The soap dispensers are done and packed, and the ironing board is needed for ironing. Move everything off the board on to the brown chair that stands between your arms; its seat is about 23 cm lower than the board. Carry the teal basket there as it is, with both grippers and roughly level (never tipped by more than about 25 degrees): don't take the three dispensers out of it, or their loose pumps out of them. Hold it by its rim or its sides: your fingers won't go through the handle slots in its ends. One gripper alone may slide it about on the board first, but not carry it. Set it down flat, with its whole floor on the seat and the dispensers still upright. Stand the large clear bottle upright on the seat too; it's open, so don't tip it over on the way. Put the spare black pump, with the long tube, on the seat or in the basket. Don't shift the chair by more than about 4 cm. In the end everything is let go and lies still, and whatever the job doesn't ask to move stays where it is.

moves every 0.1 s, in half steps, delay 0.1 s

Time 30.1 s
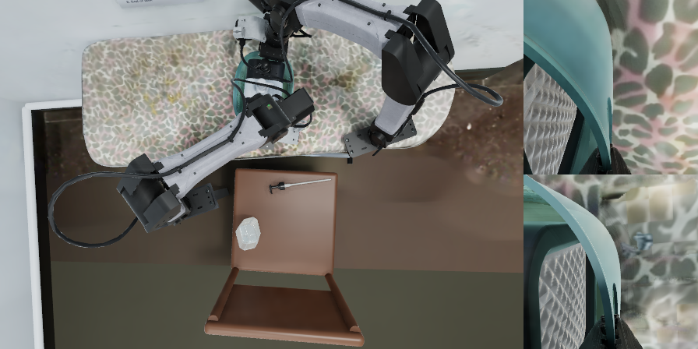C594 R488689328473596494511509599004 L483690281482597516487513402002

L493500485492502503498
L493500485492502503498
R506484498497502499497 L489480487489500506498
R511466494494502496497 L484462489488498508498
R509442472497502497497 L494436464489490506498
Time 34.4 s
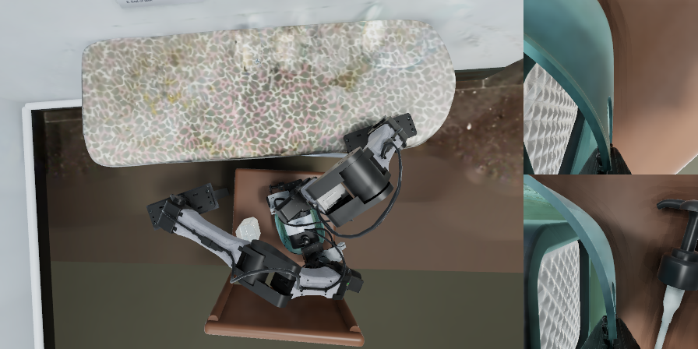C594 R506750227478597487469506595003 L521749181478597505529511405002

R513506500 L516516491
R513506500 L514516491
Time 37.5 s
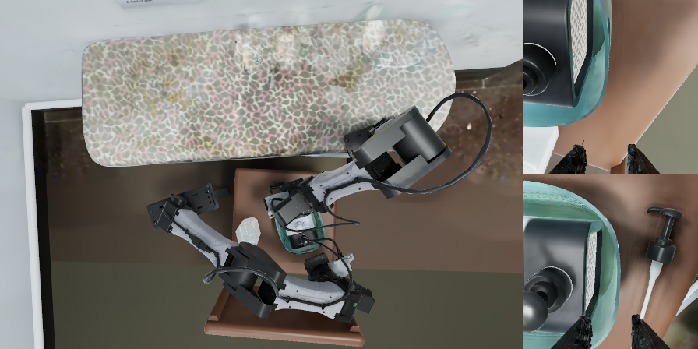C594 R506726227481597485467508594021 L521726179480598504531510405021

L499506504
L499506503
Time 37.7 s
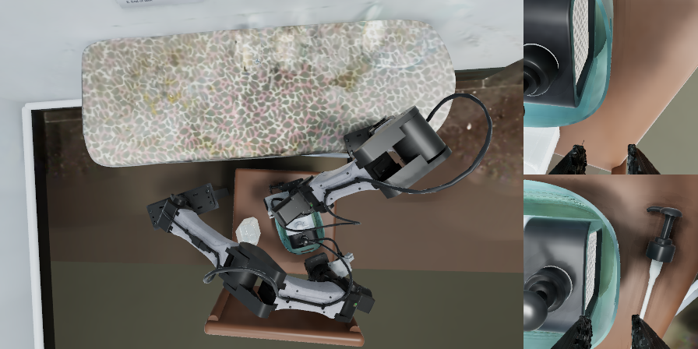C594 R506726227481597485467508594021 L521726179480598504531510405021

L499506503
L499506503
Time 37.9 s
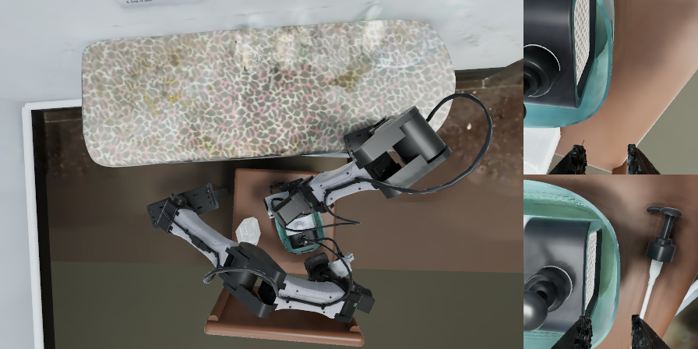C594 R506726227481597485467508594021 L521726179480598504531511405021

L498506501
L498504501
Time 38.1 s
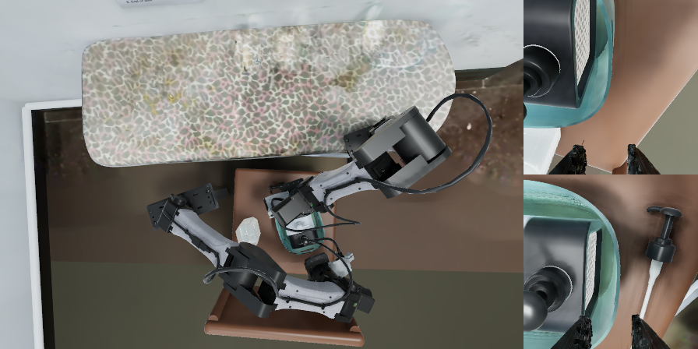C594 R506726227481597485467508594021 L521726179480598505531511405021

L498504501
L498504501
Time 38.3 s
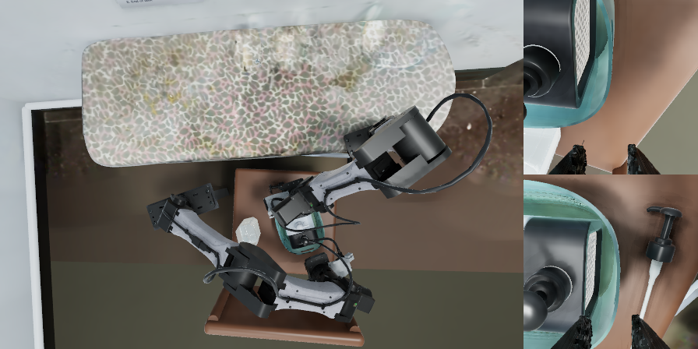C594 R506726227481597485467508594021 L521726179480598505531511405021

L498504501
L498504501
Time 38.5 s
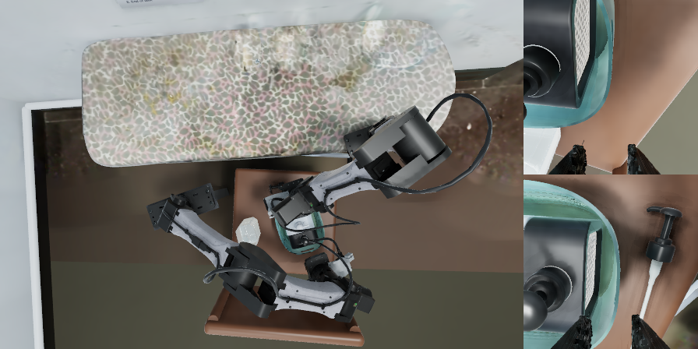C594 R506726227481597485467508594021 L521726179480598505531511405021

L498504501
L498504501
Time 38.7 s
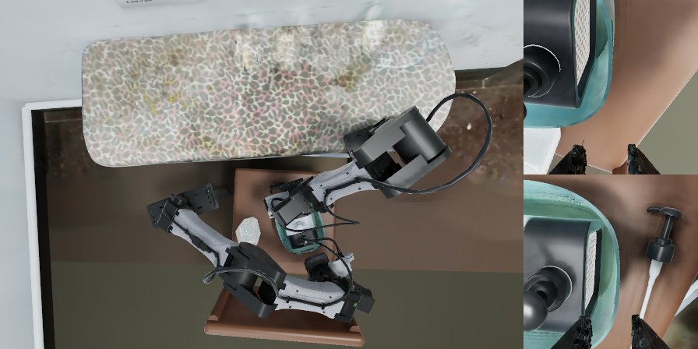C594 R506726227481597485467508594021 L521726179480598505531511405021

L498504501
L498504501
